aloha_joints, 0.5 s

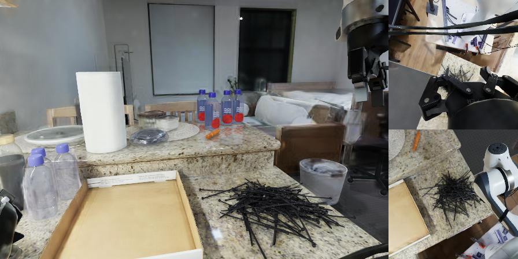R joints -4 -33 -19 -132 -7 84 -28, 275 -141 324, -26 16 -95, -14 97 20, 89. Camera 1 412 399, 87 -42 -25, -44 -90 -1
[-0.069, -0.569, -0.339, -2.304, -0.115, 1.469, -0.485, 1.00]

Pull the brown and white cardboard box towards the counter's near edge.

[-0.054, -0.586, -0.257, -2.409, -0.048, 1.600, -0.348, 1.00]
